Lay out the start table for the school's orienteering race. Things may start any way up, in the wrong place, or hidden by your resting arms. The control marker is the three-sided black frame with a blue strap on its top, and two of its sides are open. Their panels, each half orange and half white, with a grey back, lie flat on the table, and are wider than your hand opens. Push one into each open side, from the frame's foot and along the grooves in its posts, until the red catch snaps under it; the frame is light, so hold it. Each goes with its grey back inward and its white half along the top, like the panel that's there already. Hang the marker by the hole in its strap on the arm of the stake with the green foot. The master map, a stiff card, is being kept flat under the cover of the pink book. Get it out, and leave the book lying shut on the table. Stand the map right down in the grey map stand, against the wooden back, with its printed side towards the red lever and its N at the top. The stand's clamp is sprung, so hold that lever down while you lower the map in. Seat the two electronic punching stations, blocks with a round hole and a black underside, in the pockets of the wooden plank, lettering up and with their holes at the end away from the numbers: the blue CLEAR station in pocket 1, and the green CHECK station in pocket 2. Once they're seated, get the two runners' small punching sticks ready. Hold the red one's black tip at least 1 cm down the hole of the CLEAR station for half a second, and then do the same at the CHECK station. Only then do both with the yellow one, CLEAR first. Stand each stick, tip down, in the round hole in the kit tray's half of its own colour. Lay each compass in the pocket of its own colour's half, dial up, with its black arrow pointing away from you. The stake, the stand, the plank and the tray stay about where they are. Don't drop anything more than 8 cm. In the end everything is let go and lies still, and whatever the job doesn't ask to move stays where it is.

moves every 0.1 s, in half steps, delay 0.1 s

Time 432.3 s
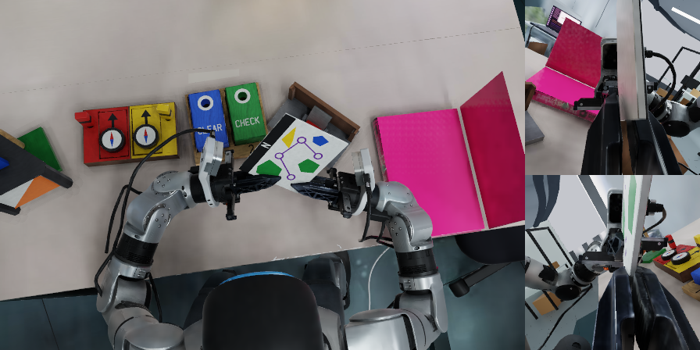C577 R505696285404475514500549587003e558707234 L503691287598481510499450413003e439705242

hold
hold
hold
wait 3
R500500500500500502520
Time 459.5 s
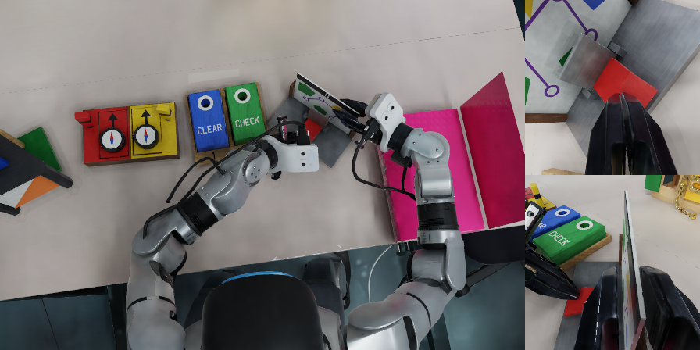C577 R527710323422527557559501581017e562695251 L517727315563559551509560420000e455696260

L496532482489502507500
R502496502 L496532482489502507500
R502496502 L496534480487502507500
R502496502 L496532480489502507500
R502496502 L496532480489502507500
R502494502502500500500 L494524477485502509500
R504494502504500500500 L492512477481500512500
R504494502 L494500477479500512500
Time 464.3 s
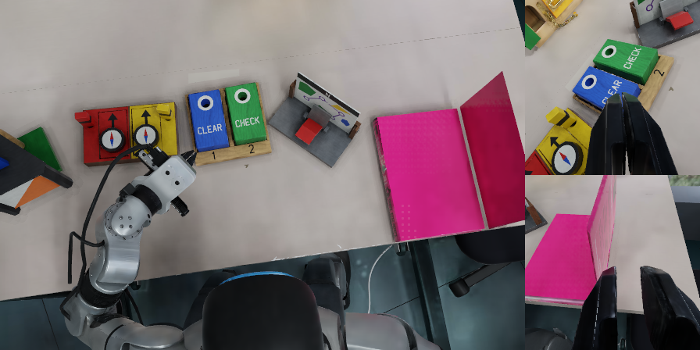C577 R608692267478539589597503522017e575676209 L469698299550547573566534433000e429699236

R510518521496504496500 L505508494
R507510517494502495500 L504506498
R505506514494502497500 L502506498
R503504516 L502506498
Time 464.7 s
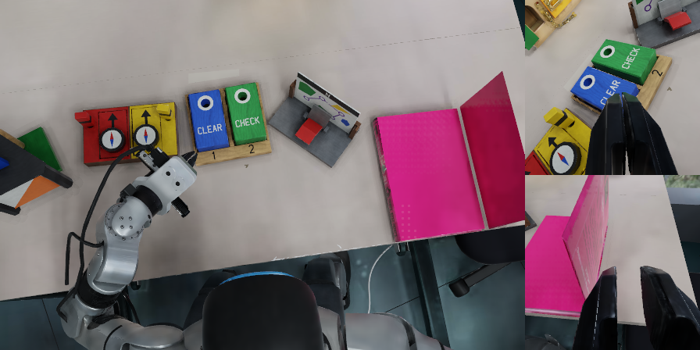C577 R609694272479539590598502522017e576677212 L469698299551547572565533432000e428699235

R503502514 L502506498
R503502512 L502506498
R503502512 L502506498
R501500514 L502506496
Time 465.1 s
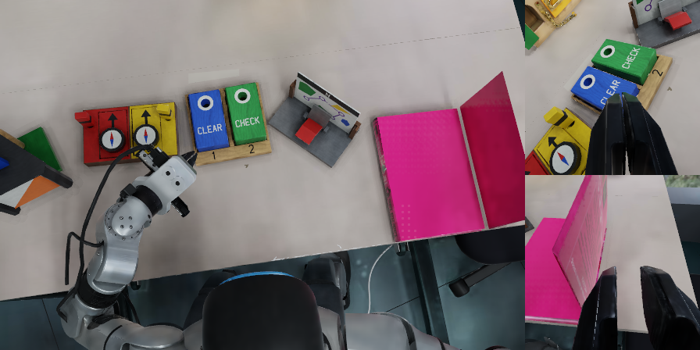C577 R609694275480539590598502521017e576677214 L469698299551547572565533432000e428699235

R501500508 L502506496
Re502484498 L502504498
Re502484496 L502504498
L502504498
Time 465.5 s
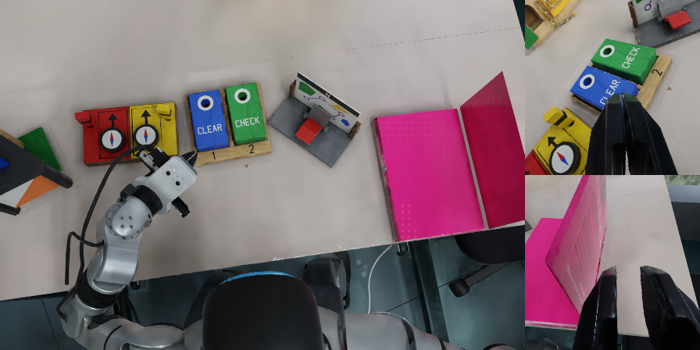C577 R609694276480541589598502521017e577676215 L469698299551547572565533432000e428699235

R504498498 L500504498
R504498496 L500504498
R504498496 L500504498
R504498496 L502504498
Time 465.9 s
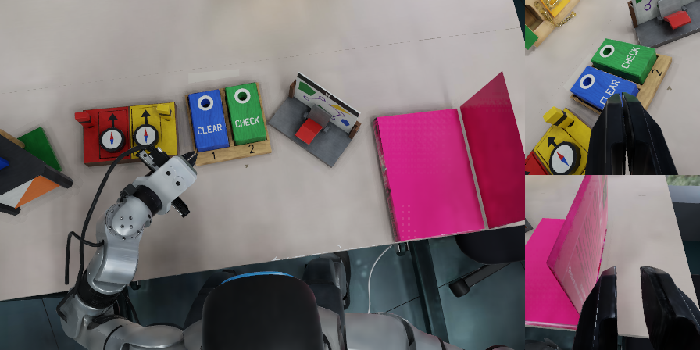C577 R609694276480541589598502521017e577675214 L469698299551547572565533432000e428699235

R504498496 L502504498
R504498496 L500504498
R504498496 L500504498
R504498496 L500504498
R504498496 L502504498
R504498496 L502504498
R504498496 L502504498
R502498498 L500504498
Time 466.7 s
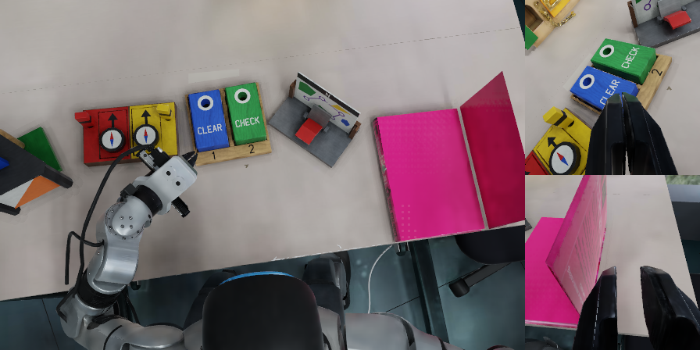C577 R609694276480541589598502521017e577675214 L469698299551547572565533432000e428699235

L500504498
hold
hold
hold
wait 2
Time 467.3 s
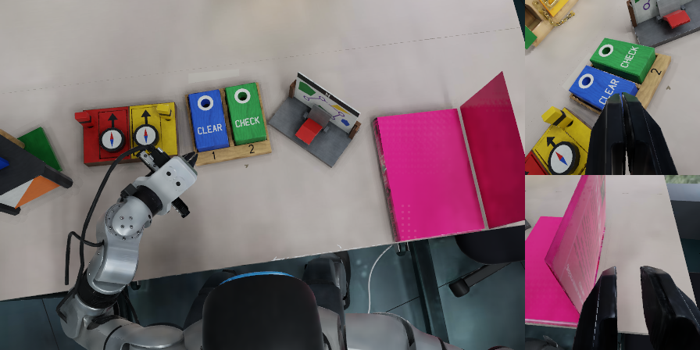C577 R609694276480542589598502521017e577675213 L469699299551547572565533432000e428699235

R480496496502500500483 L500500500498500500540
R460496495502500500483 L500500500498500500540
R436492493502496500494 L500500500500500500539
R424486497504490498500 L500500500500500500520
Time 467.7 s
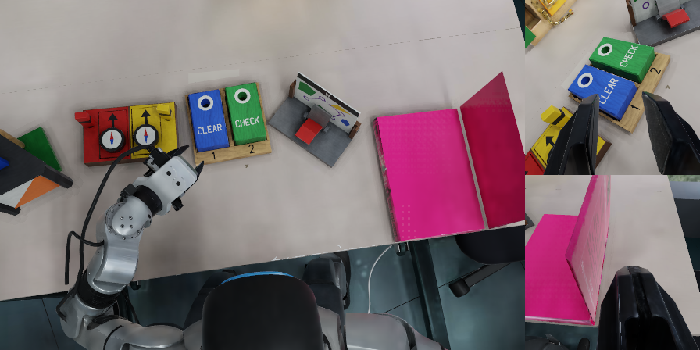C577 R604695274480543588598502521000e575675208 L469699299551548571565533431044e428699235

R418488497504482498500 L500498500500500500507
R418494495504476500500
R420506491502472500500
R423514489502472500500
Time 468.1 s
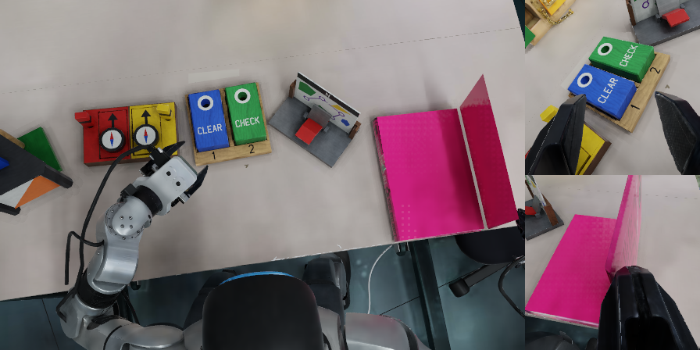C577 R590694274470542586594501533000e572676202 L469699299551548571565533431050e428699235

R423528489502470500500
R425538487500470500500
R431548490498476498500
R435554490498480498500
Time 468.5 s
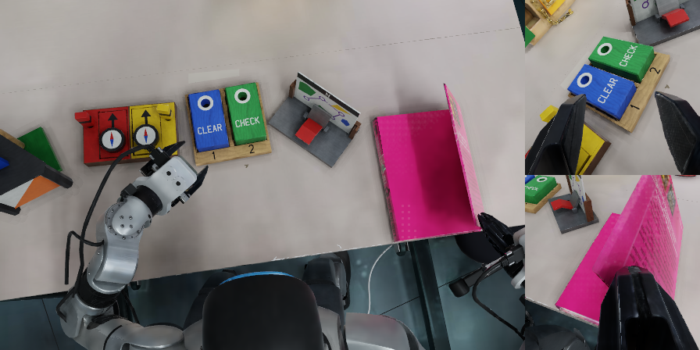C577 R577699272455541580587501549000e569680199 L469699299551548571565532431050e428699235

R441560491500488498500
R446564493
R454570494 Le492492495
R460572497 Le490492495
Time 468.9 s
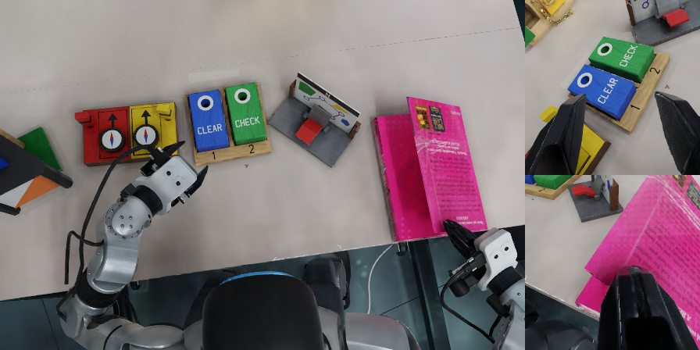C577 R567709271452541578585501553000e566684197 L469699299551548571565533431050e428698235

R472554496
R480548496
R484544497
R486546497
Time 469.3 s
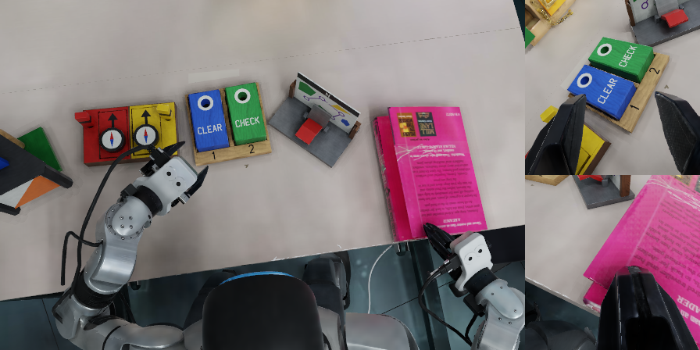C577 R563718271451541577585500553000e563689196 L469699299551548571565533431050e427697235

R490534495
R492528495
R494526497
R494526497
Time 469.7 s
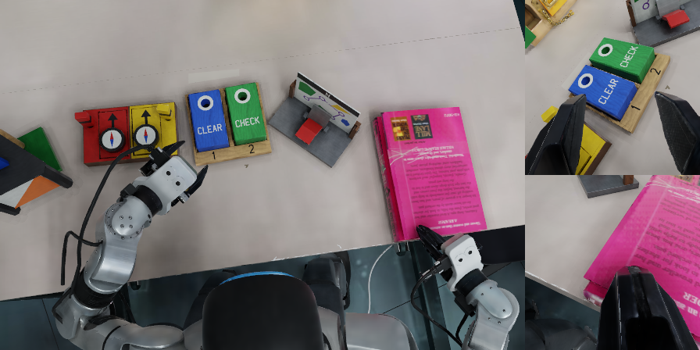C577 R562722271451541577585500553000e561691197 L469699299551548571565533431050e427697235

R494526497
R494520497
R494520497
R494520497
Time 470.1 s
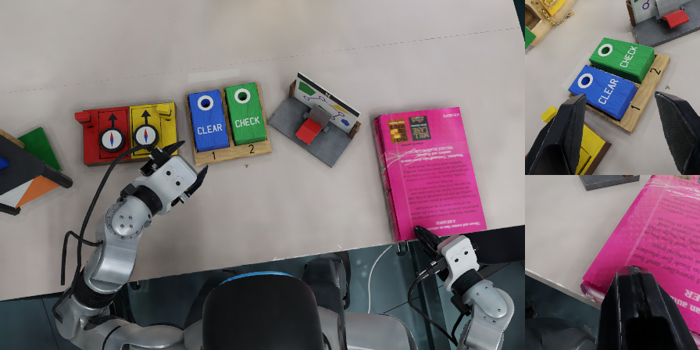C577 R562725271452541577585500553000e561693198 L469699299551548571565533431050e427697235

R494518497 Le492492495
R494514497 Le492492495
R492510497
R492508497
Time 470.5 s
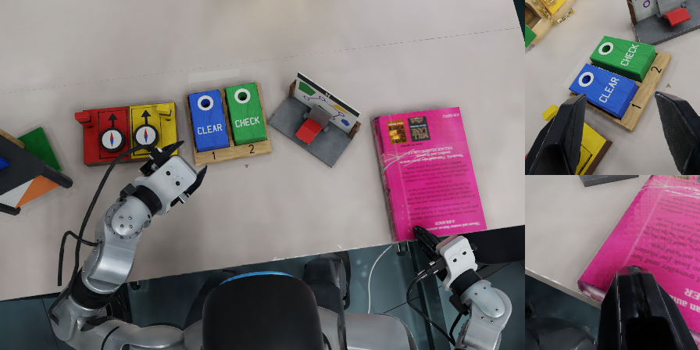C577 R563726271452541578585499553000e560694198 L469699299551548571565533431050e426696235

R492508497
R492508497
R492508497
R492508497
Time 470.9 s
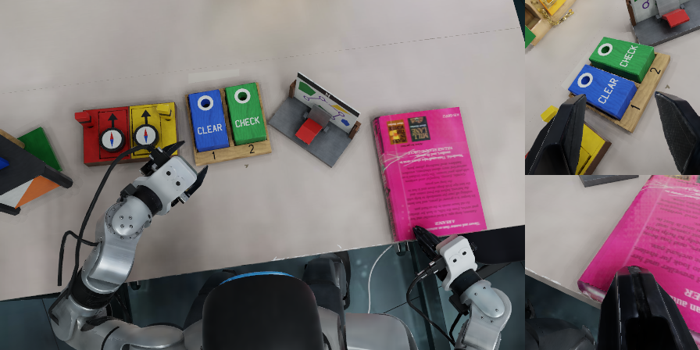C577 R563726271452541578585499553000e560694198 L469699299551548571565533431050e426696235

R494508495
R494508495
R494508495
R498482498500500502540
R502458500502500500540
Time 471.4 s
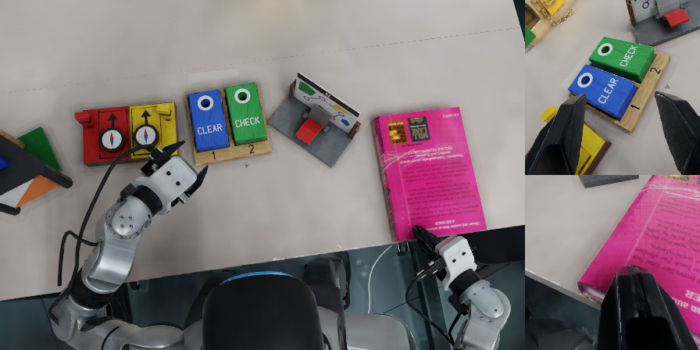C577 R562726271452541578585499553010e560693197 L469699299551548571565533431050e426696235

R505432494502500500539
R507414491504500498519
R505420484504500500507
R503426484
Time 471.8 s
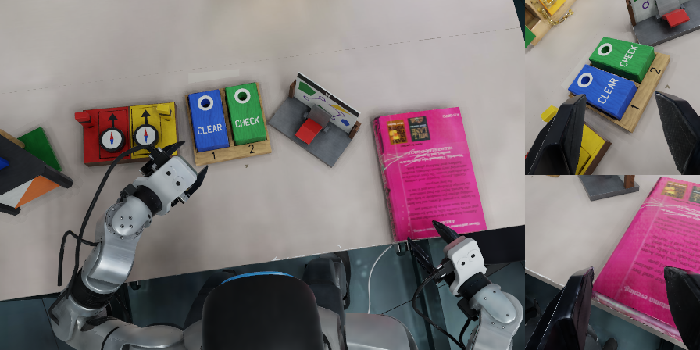C577 R563715268452542577585499553049e562688194 L469699299551548571565533431050e426696235

R503452492
R502472498
R502488502
R502492500
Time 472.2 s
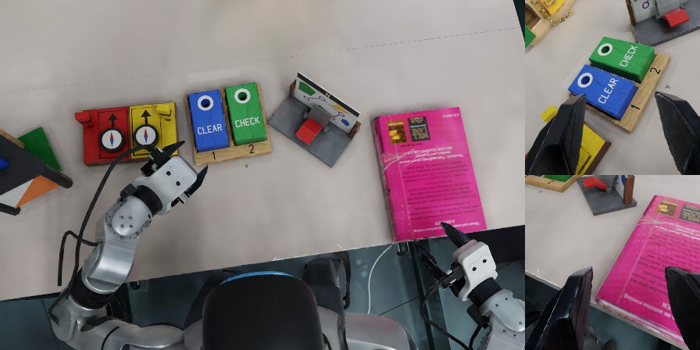C577 R563710267452541578585499553049e562684192 L469699299551548571565533431050e426696235

R502494500
R502494500
R502494500
R502494500
R502494500
R502494500
R502494500
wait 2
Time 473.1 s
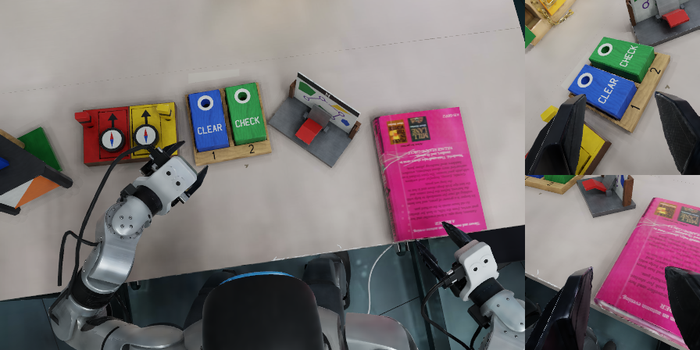C577 R563709268452540578585498553049e562684192 L469699299551548571565533431050e426696235

hold
hold
hold
hold
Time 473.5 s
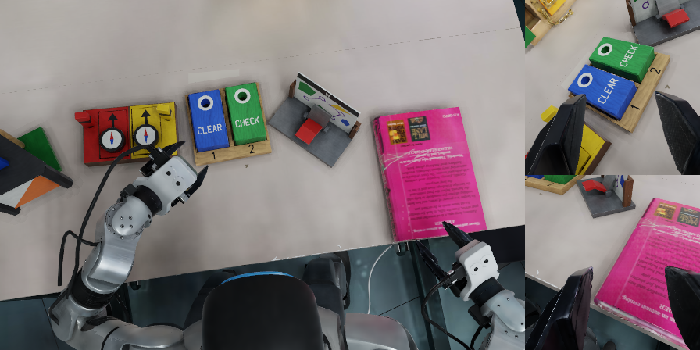C577 R563709268452540578585498553049e562684192 L469699299551548571565533431050e426696235

hold
hold
hold
hold
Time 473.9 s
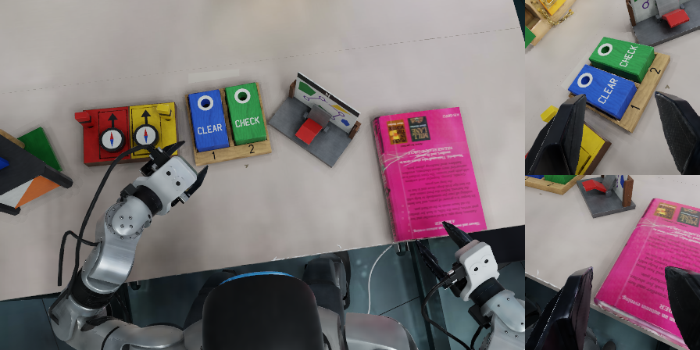C577 R563709268452540578585498553049e562684192 L469699299551548571565533431050e426696235

hold
hold
hold
hold
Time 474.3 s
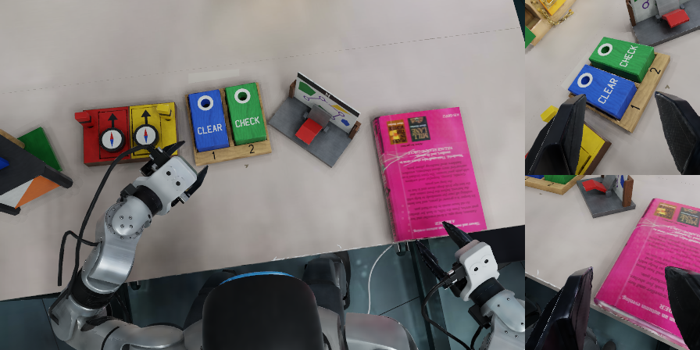C577 R563709268452540578585498553049e562684192 L469699299551548571565533431050e426696235

done
